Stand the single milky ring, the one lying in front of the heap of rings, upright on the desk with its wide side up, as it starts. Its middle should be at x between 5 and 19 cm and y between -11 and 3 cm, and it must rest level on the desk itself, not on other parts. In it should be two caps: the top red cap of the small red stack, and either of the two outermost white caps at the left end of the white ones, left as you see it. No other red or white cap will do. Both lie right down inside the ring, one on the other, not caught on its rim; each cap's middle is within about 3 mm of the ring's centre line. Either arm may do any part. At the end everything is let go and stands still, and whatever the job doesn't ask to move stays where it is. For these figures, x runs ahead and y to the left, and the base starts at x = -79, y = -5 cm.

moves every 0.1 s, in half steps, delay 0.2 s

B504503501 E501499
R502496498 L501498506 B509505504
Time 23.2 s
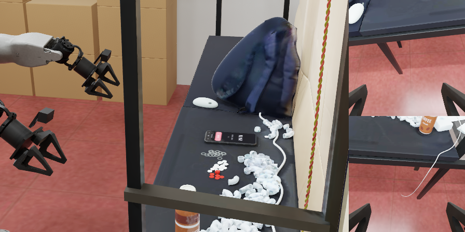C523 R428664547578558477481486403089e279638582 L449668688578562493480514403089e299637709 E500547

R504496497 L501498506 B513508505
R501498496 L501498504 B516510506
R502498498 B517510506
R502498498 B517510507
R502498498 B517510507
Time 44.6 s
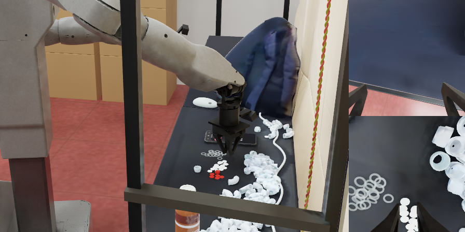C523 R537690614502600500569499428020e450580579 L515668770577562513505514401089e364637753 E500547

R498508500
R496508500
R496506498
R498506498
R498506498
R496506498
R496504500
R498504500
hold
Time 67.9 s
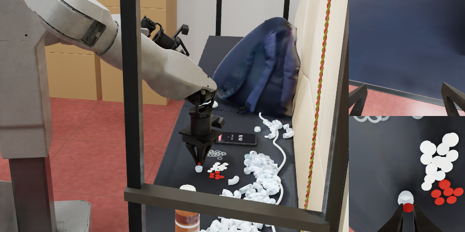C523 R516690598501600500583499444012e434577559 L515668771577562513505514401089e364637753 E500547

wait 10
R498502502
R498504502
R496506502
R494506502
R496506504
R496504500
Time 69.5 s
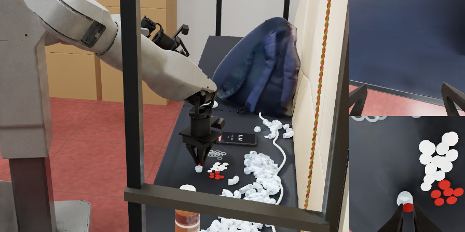C523 R516690598501600500583499444012e433577559 L515668771577562513505514401089e364637753 E500547

hold
hold
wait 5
R500502500500500500512
R500502500500500500512
R500502500500500500508
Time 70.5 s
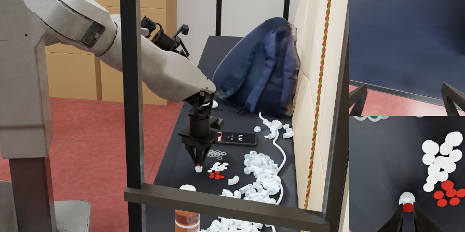C523 R516691598501600500583499444013e433577559 L515668771577562513505514401089e364637753 E500547

hold
hold
hold
R500496500
R498490498
R491476485
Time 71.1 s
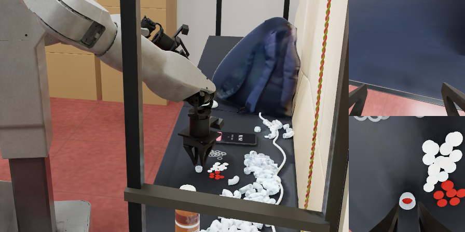C523 R516691599501600500583499444022e433577559 L515668771577562513505514401089e364637753 E500547

R486464471
R478454452498500502528
R478446446498502500528
R480446448498502498517
R474454450
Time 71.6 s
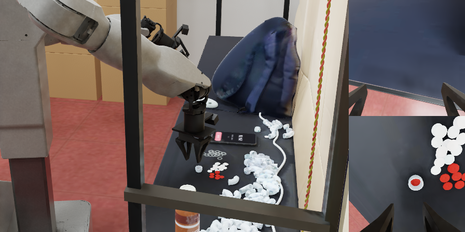C523 R511685595500600501583501444041e429573554 L514668771577562513505514401089e364637753 E500547

R481468462
R490476473
R497488486
R498496498
hold
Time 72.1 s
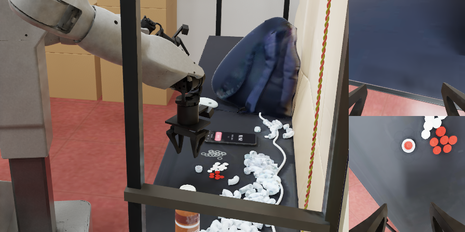C523 R507676586500600500582500443050e422566547 L514668771577562513505514401089e364637753 E500547

hold
hold
hold
hold
hold
hold
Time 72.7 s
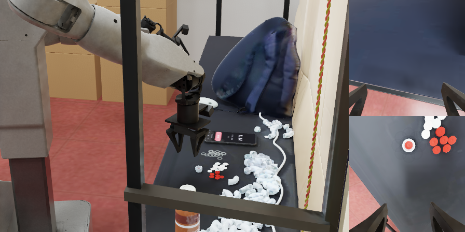C523 R507675586500600500582500443050e422565546 L514668771577562513505514401089e364637753 E500547

hold
hold
hold
hold
hold
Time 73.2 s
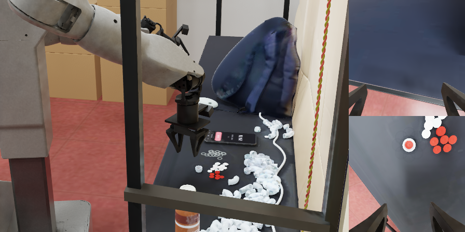C523 R506675586500600500583500443050e422565546 L514668771577562513505514401089e364637753 E500547

hold
hold
hold
hold
hold
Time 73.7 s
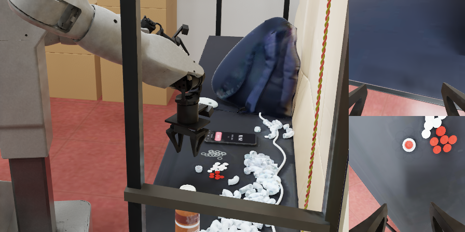C523 R506675586500600500583500443050e422565546 L514668771577562513505514401089e364637753 E500547

done
